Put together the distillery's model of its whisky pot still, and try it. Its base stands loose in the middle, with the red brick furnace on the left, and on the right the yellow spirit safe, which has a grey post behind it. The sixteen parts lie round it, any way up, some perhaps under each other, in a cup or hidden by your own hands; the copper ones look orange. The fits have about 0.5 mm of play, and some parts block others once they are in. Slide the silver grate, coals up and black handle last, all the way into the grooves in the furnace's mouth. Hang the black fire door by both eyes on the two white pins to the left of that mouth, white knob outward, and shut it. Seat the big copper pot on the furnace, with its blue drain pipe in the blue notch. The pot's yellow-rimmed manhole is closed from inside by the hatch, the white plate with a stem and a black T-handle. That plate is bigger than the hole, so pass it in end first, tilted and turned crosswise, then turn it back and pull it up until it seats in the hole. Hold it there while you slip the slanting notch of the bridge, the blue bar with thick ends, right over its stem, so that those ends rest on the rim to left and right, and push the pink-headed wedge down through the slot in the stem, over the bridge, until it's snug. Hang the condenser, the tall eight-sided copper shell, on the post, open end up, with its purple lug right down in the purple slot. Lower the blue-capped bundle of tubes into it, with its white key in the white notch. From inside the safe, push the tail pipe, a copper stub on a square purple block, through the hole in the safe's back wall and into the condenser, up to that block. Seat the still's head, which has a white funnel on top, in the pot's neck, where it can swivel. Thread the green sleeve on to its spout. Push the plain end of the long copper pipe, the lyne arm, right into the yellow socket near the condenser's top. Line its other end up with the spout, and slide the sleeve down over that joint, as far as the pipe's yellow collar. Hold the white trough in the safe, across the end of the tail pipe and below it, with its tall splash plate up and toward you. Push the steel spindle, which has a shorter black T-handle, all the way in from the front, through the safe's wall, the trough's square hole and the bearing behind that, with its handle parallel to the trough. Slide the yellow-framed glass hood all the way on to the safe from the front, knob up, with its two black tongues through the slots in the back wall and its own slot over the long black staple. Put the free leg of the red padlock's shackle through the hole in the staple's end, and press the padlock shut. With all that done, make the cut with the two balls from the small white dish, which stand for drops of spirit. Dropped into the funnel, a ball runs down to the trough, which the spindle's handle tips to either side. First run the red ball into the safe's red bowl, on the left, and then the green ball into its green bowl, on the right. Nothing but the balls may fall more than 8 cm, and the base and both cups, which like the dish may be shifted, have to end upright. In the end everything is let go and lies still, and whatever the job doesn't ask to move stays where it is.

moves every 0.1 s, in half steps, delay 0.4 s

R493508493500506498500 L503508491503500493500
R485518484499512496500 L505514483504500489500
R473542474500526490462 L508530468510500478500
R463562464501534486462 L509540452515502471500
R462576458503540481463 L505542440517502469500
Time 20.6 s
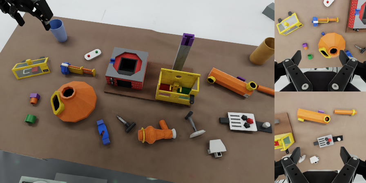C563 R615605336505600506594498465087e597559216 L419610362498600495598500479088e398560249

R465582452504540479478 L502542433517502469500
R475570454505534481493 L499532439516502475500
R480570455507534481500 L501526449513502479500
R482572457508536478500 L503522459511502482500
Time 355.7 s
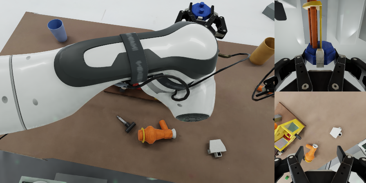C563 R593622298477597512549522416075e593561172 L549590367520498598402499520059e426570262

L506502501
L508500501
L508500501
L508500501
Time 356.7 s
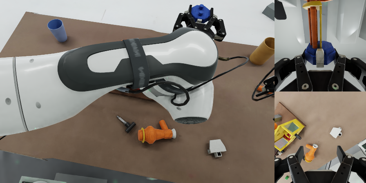C563 R593622298477597512549522416075e593561172 L549591366520496598402499520059e426570262

L505508503
L503512504
L503512504
L502514502498500498490
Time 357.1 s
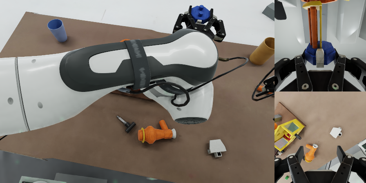C563 R593622298477597512549522416075e593561172 L549592366520496598402499520059e427570262

L502516502
L502516500
L502518500496500501490
L502520500
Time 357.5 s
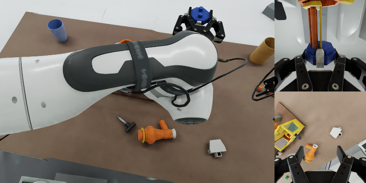C563 R593622298477597512549522416075e593561172 L549594367520496598402499520059e427571263

L502518500
L502518500
L502518500
L502518500
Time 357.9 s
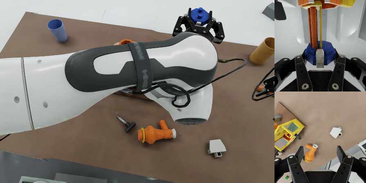C563 R593622298477597512549522416075e593561172 L549594367520496598402499520059e427571263

L502518500
L502514500
L500504500
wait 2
L500502500
L500508500
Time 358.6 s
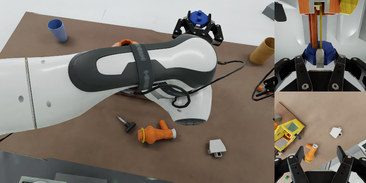C563 R593622298477597512549522416075e593561172 L550597367520497598402499520059e428571263

L500514500
L500520500
L500522500
L500526500
L500526500
L500524500
L502522500
L502520500
L502518500
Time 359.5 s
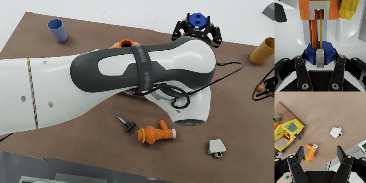C563 R593622298477597512549522416075e593561172 L549599367520498598402499520059e428572264

L502518502
L502520502
L502518502
L502518502
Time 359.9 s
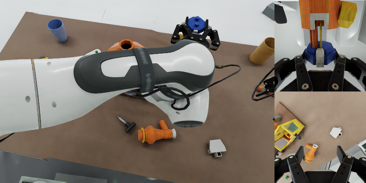C563 R593622298477597512549522416075e593561172 L549602367520499598402500520059e428572264

L502518502
L502516502
L502514502506502499490
L502512502506502499490
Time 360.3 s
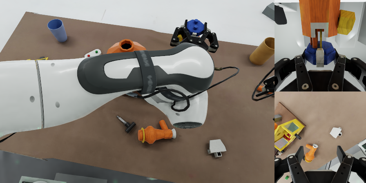C563 R593622298477597512549522416075e593561172 L549605367520500598402500520059e429572264

L502512502506502501490
L502512502506502501490
L502514502506502501490
L502512502506500501490
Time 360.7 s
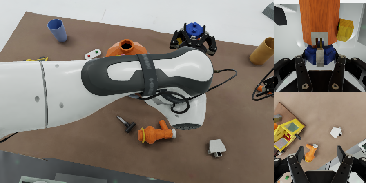C563 R593622298477597512549522416075e593561172 L549608367520500598402500520059e429573265

L502512502
L503514504
L503506504506502499490
L503504504
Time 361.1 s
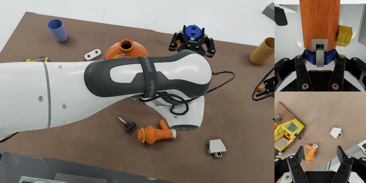C563 R593622298477597512549522416075e593561172 L549611367520500598402500520059e430573265

L503504504
L503504504
L503504504
L503504504
